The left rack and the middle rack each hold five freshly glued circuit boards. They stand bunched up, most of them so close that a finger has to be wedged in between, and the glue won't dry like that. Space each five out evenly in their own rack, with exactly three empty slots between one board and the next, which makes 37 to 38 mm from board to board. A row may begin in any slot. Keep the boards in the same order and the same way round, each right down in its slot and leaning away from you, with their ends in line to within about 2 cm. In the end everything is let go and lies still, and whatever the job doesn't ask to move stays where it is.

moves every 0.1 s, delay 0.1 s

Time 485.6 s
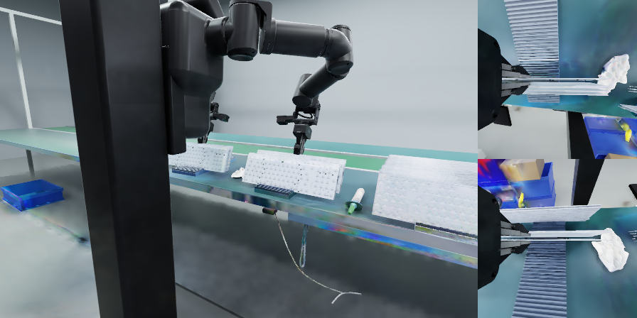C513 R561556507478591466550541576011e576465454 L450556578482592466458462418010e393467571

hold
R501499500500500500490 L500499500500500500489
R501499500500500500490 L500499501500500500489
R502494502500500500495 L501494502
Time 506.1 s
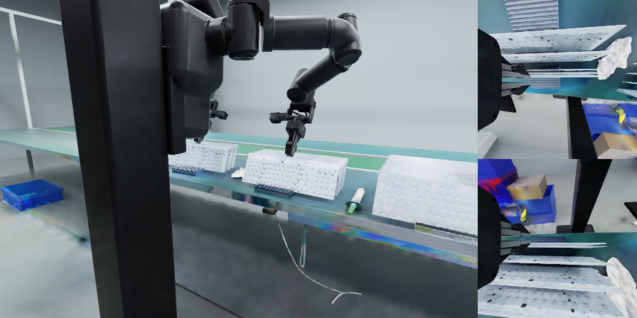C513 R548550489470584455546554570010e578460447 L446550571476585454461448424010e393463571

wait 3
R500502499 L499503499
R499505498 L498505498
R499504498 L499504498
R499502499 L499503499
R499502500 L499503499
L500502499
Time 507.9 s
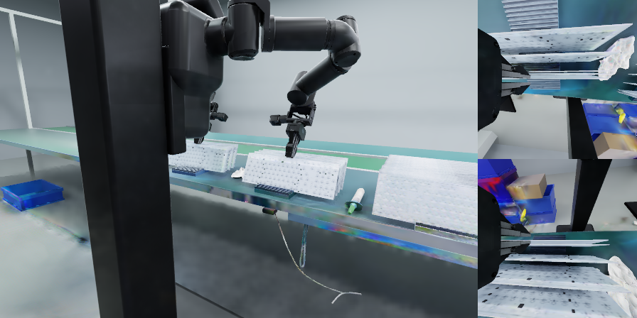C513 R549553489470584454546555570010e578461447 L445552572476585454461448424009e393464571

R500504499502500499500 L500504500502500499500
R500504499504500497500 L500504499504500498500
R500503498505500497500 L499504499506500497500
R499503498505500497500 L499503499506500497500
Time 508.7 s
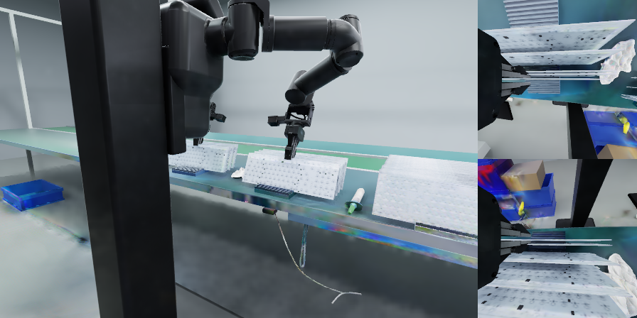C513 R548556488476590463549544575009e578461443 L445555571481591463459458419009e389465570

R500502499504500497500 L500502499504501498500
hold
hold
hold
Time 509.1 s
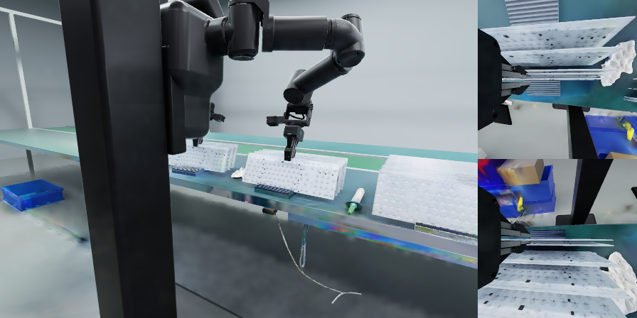C513 R548556488478591466550541576009e578461442 L445556570482592466458461418009e388465570

hold
R501500500500500500491 L501499501500500499490
R501499500500500500491 L501499501500500499490
R501493502 L501493503
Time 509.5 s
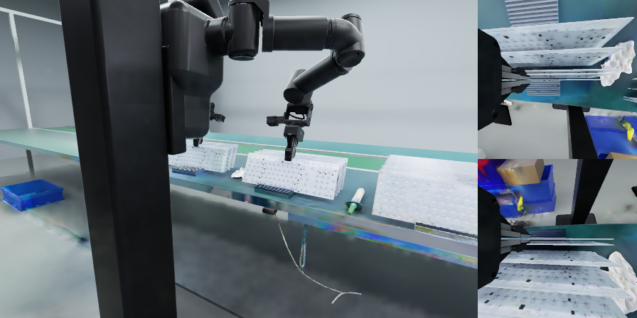C513 R548556488478591466550541577003e578461442 L445555571482592466457462418003e388464570

R502488504 L502488504
R502489504 L502489504
R501493501 L501493501
R499495499 L499495499
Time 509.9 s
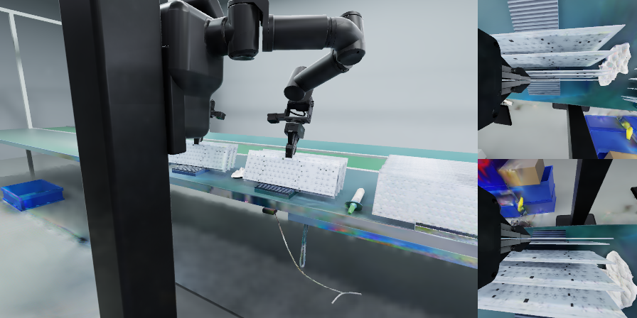C513 R549553489478591466550541577003e579460441 L445552571482593466457462418003e387463570

R497497497 L496496494
R496498495 L494498490
R496499494 L494499488
R496500494 L495500489
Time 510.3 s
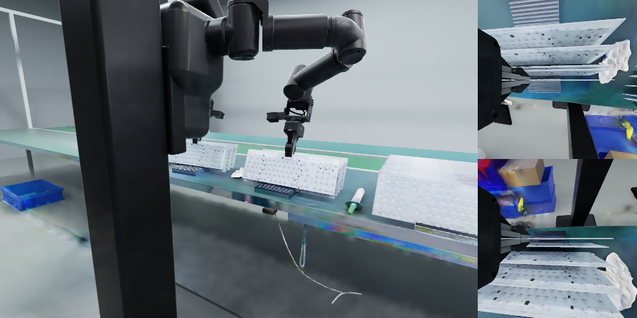C513 R548552487478591466550540577003e579460440 L444552568482593467457462418003e385463569

R496500495 L495500490
R496500496 L496500491
R497500496 L496500492
R497500496 L496500493
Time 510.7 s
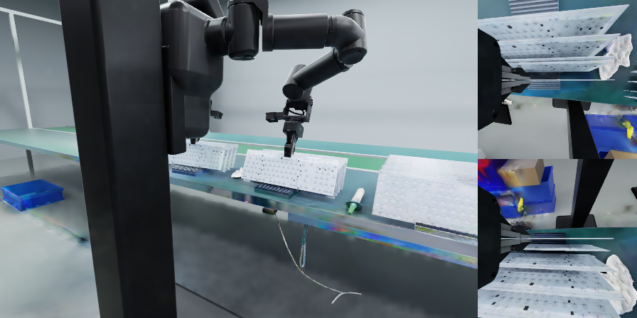C513 R547552486478592466550540577003e579460439 L442552565482593467457462418003e383463568

R497500496 L496500493
R497500496 L497500493
R497500496 L497500494
R497500496 L498499494
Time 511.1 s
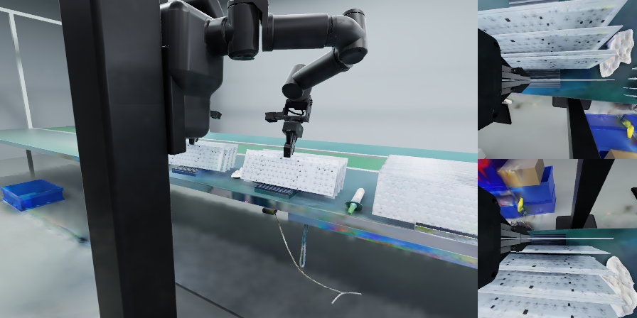C513 R546552485478592466550540577003e579460438 L441552563482593467457462418003e382463568

R497500497 L498499495
R498500497 L498500495
R498500497 L497500496
R498500497 L498500496
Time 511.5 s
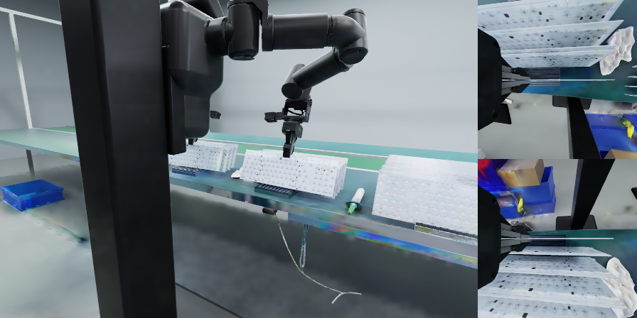C513 R545552484478591466550540577003e579460438 L440552561482593467457462418003e381463568

R498500498 L498500496
R498500497 L498500495
R498500497 L498500495
R498500498 L498500497
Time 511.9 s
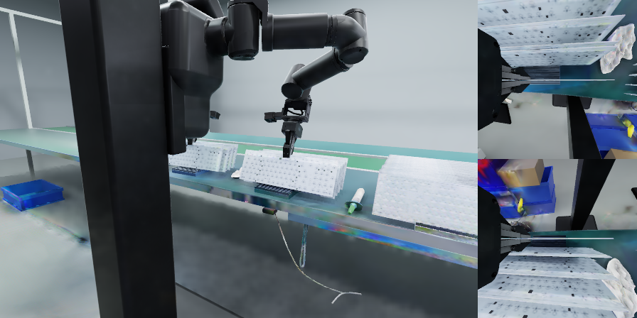C513 R545552483478592466550540577003e579460437 L439552560482593467457462418003e381464567

R498501498 L498501498499499501497
R497502497 L498502497
R497502497 L499502497
R498502498 L500502499
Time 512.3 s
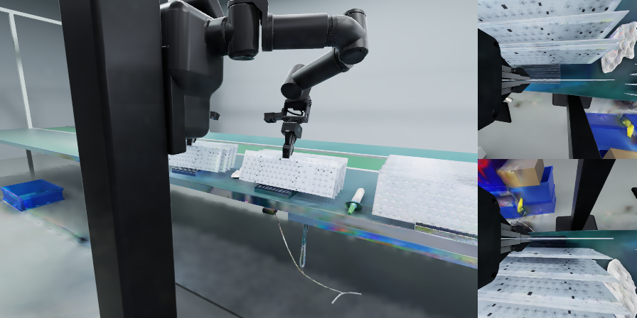C513 R545552483478592466550540577003e579460437 L439552559482592466458461418003e381464567

R499503499 L500502499
R499502499
hold
hold
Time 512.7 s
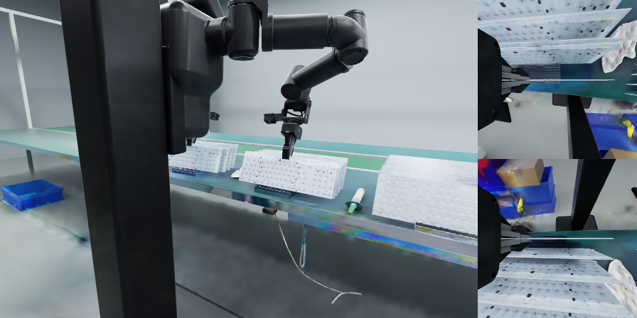C513 R545553482478591466550540577003e579461437 L439553559482592466458461418003e381464567

hold
R498501499 L501501500
R498502499 L501502500
R499503499 L501503500
R499503500 L500504500
R500503500 L500504500
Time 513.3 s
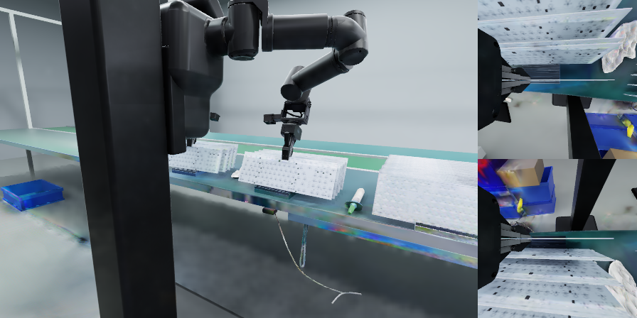C513 R544554482478591466550541577003e579461437 L439554559482592466458461418003e381465567

R499503499 L499503499
R499503499 L499503498
R499504499 L499504498
R499504499 L499504499
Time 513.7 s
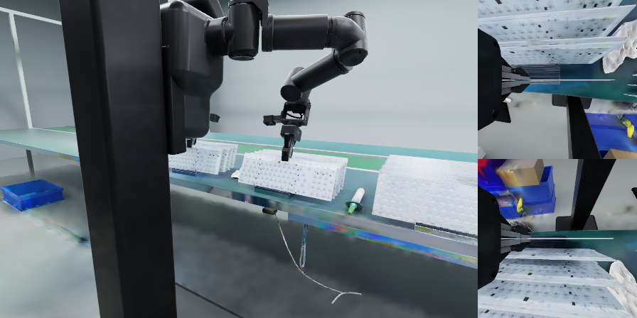C513 R544555482478591466550540577003e579461437 L439555558482592466458461418003e381465567

R499503499 L500503499
L499502499
L499502499
L499502499
L499502499
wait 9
R500500499499500501518 L499501500500500500514
R500499500499500501518 L499500500500500500507
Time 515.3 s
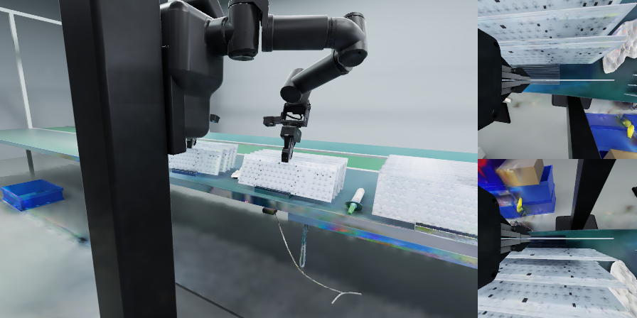C513 R543556481477591465549542576010e579461438 L439556558482592466458461418007e381465567

R502494503500501500515 L500494502500500500505
R504488506501501499505 L502488504
R505487506 L503487506
R505486505 L504490508500500500500
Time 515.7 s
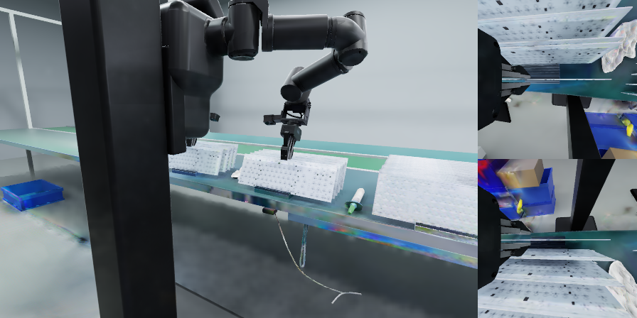C513 R544553482477591465550542576020e579461438 L439553559482592465458461418010e381464567

R505485505 L504492509499500501500
R505486506 L504493510499500501500
R504489505 L505495512498500501500
R502491503 L506497514498500501500
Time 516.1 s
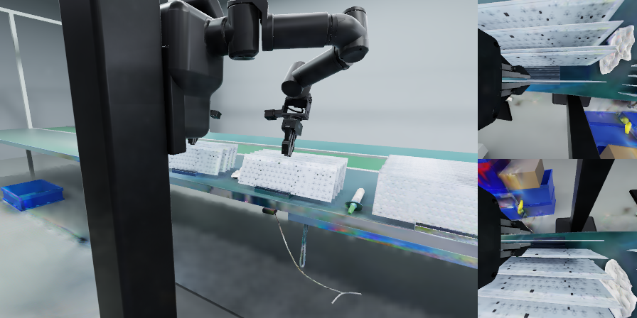C513 R545548484477591465550541576020e579458437 L441550563481591462458458420010e384463569

R502492501 L506498515498500501500
R502493501 L506498515497500502500
R502495501 L505498512
R502494501 L505498512499500501500
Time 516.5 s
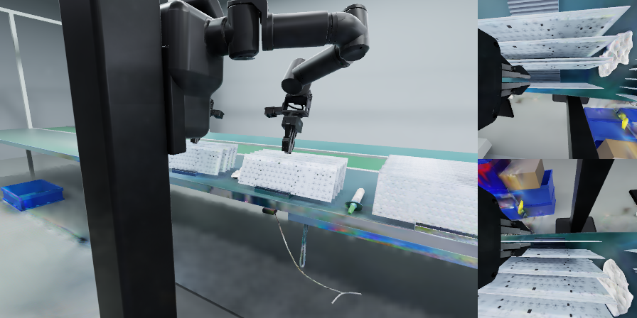C513 R545546484477591466550541576020e579458436 L443550567479589459459454421010e387462570

R502493501 L506498512498500501500
R502493502 L506498514498500501500
R502494502 L505498513498500501500
R502494502 L504499512498500502500
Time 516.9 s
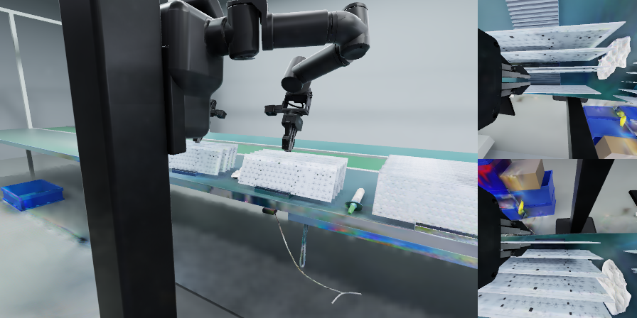C513 R545544484477591465550541576020e579457436 L445549572477587456460450423010e391462571

R502496501 L503499508
R502494501 L502499504
R502491501 L500500502
R502491502
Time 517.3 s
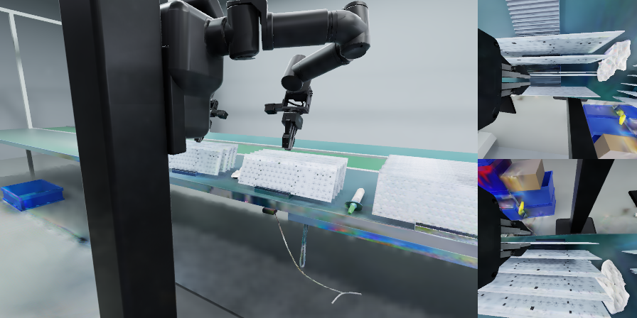C513 R545542484477591465550542576020e579456435 L446549574477586455460450423010e393462571

R502492502 L500500501499500501500
R502492501
R502492501
R502493502 L500501501
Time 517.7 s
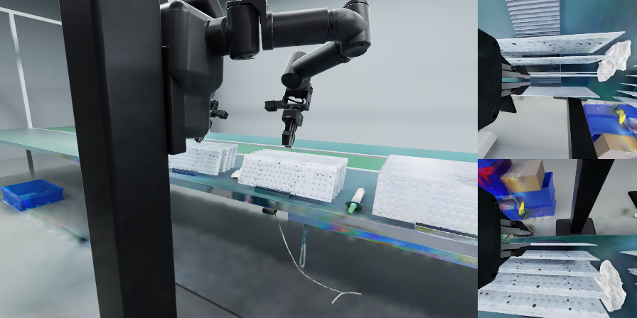C513 R545540484477591465550541576020e579455435 L446549574476586455461449424010e393462571

R502494502
R502496501
R502496501
R502495501
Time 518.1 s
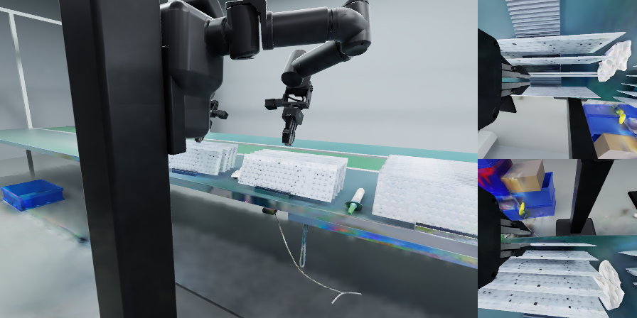C513 R545539484477591465550541576020e579455434 L446549574476586455461449424010e393462571

R502494501
R501495501
R501495501 L500500499
R501494502 L500501499
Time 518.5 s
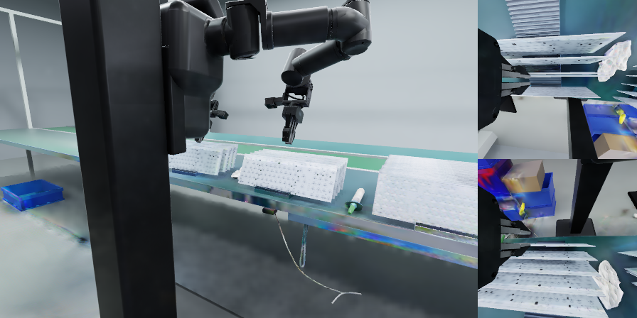C513 R545537484477591465550541576020e579454434 L446550574476586455461449424010e393463571

R502494502
R502494501
R502495501
R502495501
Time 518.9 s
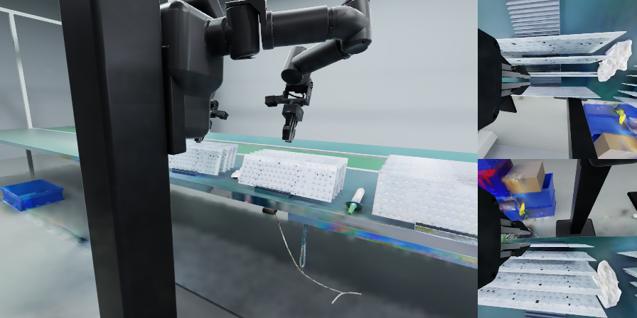C513 R545535484477591466550541576020e579453434 L446550574476586454461448424010e393463571

R501497501
R501498501
R501499501
R501499501
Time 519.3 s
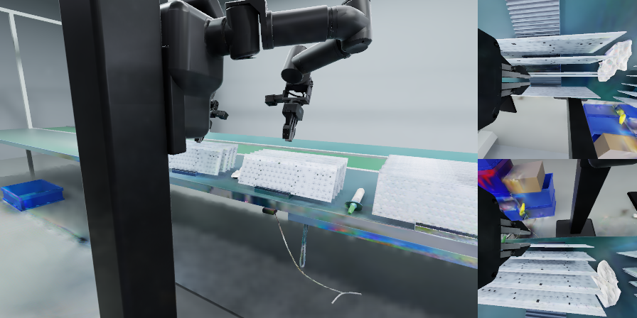C513 R545535484477591466550541576020e579453434 L446550574476586454461449424010e393463571

R501499501
R501499501
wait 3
L499503499
L498505498
L498504498
L499503499
L499502500
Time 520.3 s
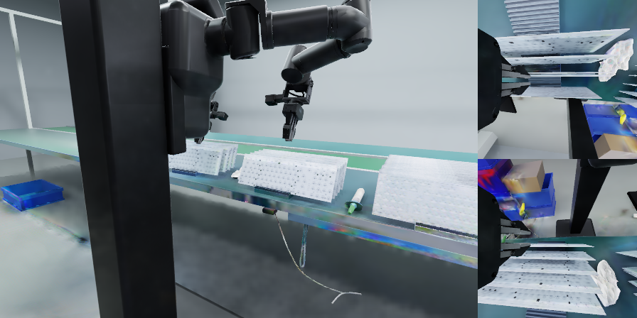C513 R545535484477591466550541576020e579453434 L446551573476586455461449424010e393463571

hold
L500500501
L500501502
L501501503
L502502504
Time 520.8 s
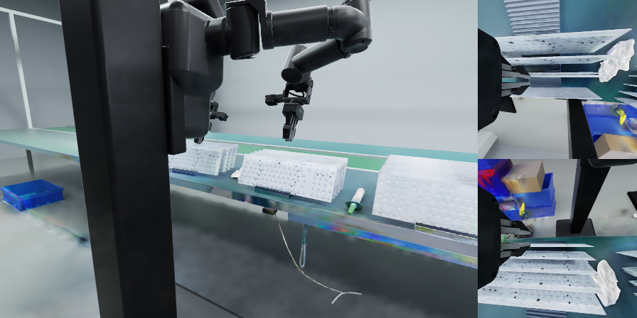C513 R545535484477591466550541576020e579453434 L446552574476586455461449424010e394464571

L502502504
L501503502
L500504500
L500504500
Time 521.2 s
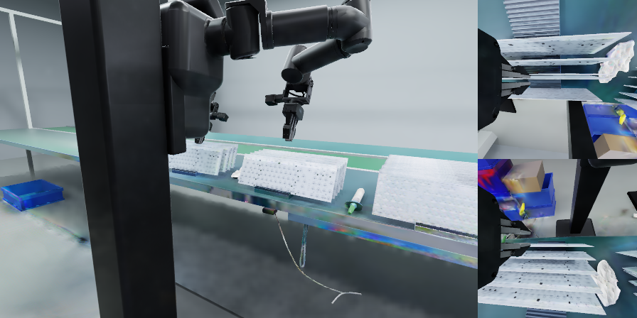C513 R545535484477591466550541576020e579453434 L446553574476586454461448424009e394464571

L500504499502500499500
L499504499505500497500
L498504498506500496500
L498503498504500498500
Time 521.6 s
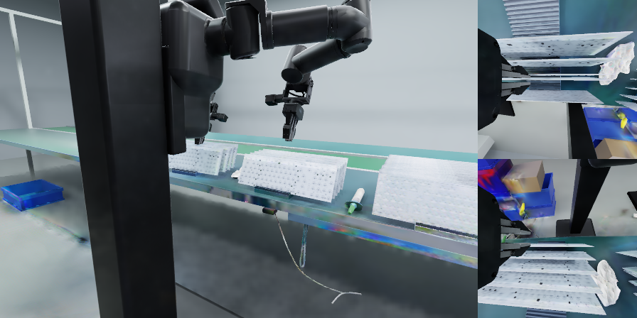C513 R545535484477591466550541576020e579453434 L446554574479589459459454421009e392464571

L499502498504500498500
L500503499506501497500
L499503498506501497500
L499501499503500498500
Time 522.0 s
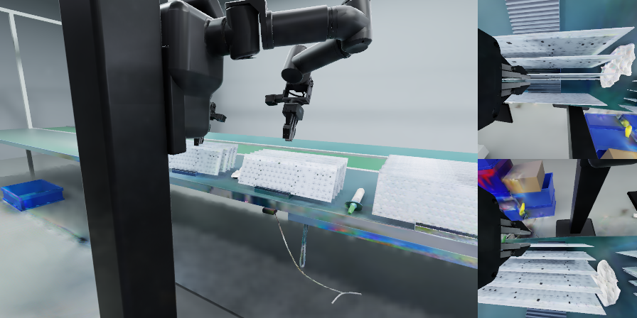C513 R545535484477591466550541576020e579453434 L445556573482592466457461418009e389465570

hold
hold
hold
hold
L501499500500500500490
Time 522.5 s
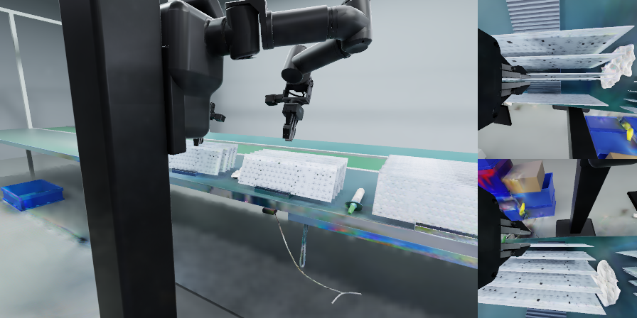C513 R545535484477591466550541576020e579453434 L445556573482592466458462418009e388465570

L501499500500500500490
L501494502
L502488504
L503489504
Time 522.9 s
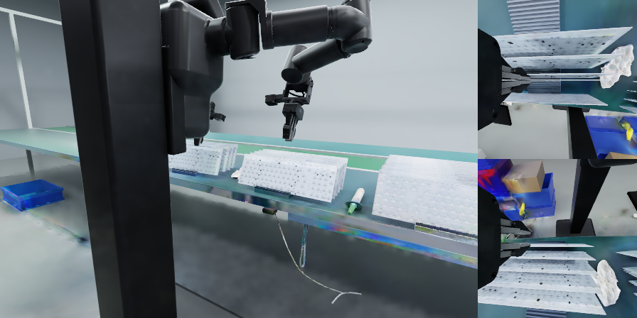C513 R545535484477591466550541576020e579453434 L446554573482592466457461418003e388464570

L501493502
L499495499
L498496497
L497498495
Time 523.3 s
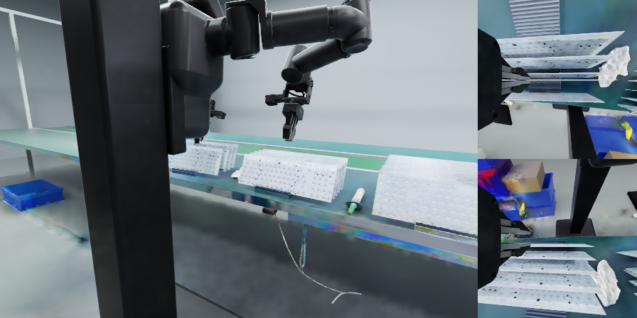C513 R545535484477591466550541576020e579453434 L445552573482592466457462418003e387463570

L497499494
L497499494
L498499495
L498499496
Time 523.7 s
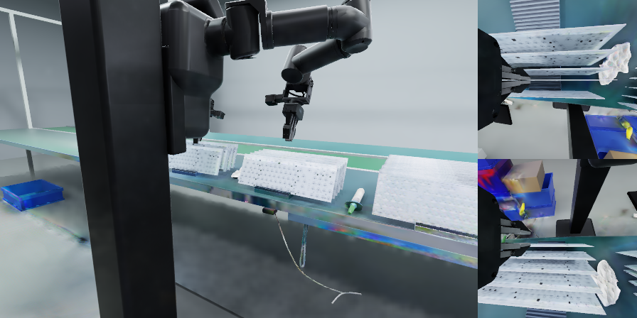C513 R545535484477591466550541576020e579453434 L444552571482592466457462418003e386463569

L498499496
L498500496
L498500496
L498500495
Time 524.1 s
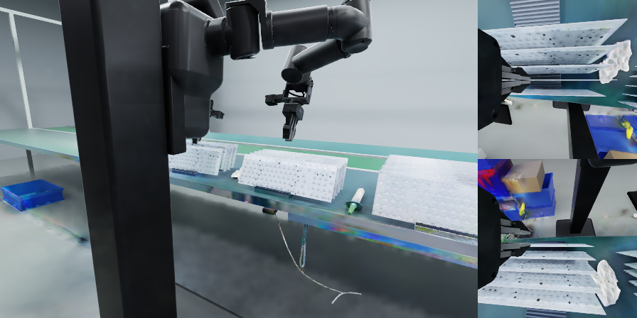C513 R545535484477591466550541576020e579453434 L443552569482592466457462418003e385463569

L498500495
L498500495
L498501496
L498502497
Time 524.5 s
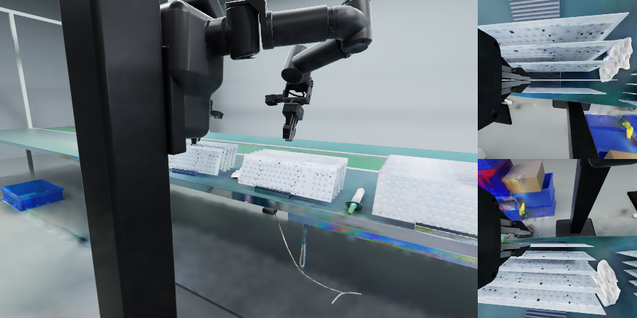C513 R545535484477591466550541576020e579453434 L443552568482592466457462418003e384463569

L499502498
L499503499
hold
hold
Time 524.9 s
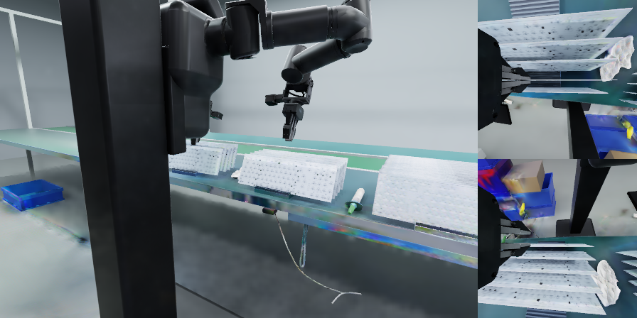C513 R545535484477591466550541576020e579453434 L442553567482592466457462418003e384464569

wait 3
L500501500
L500503500
L500505500
L500504499
L500503498
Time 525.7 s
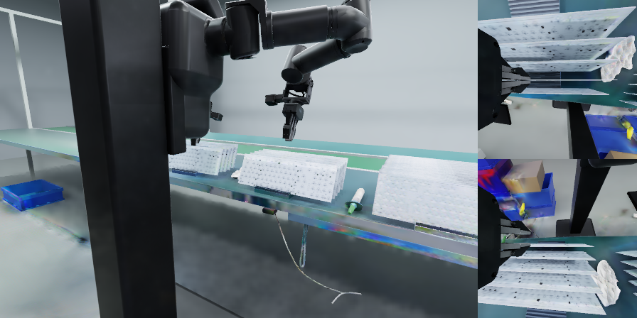C513 R545535484477591466550541576020e579453434 L442554567482592466458462418003e384464569

L500502498
L499503498
L499504499
L500503499
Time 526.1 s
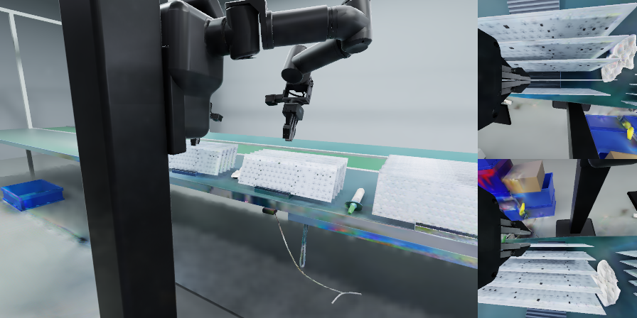C513 R545535484477591466550541576020e579453434 L442556567482592466457462418003e384465569

hold
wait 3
L500500499499500500517
L500500500499500500517
L501494502500500501514
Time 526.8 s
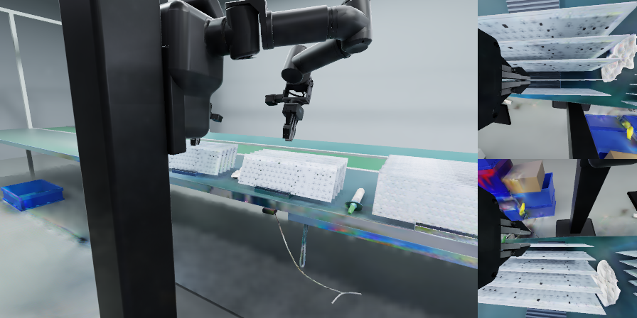C513 R545535484477591466550541576020e579453434 L442556567483592465458461418015e385464569

L502488504
L503487506
L502487505
L502486504
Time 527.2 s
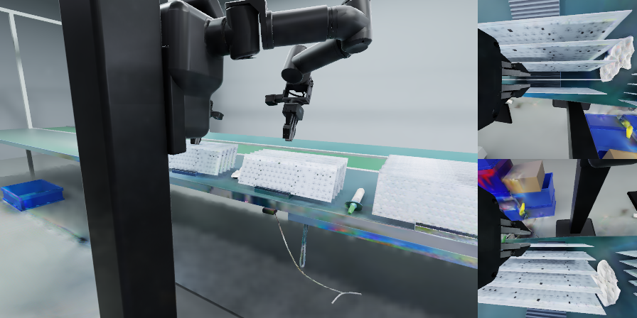C513 R545535484477591466550541576020e579453434 L443551568482592465458461418019e385462569

L501484504
L501485504
L501485503
L500484502
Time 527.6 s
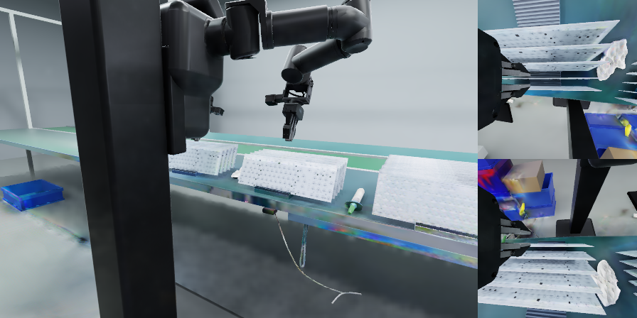C513 R545535484477591466550541576020e579453434 L443546569482592465458461418019e384460569

L500483502
L500484502
L500484501
L500484501
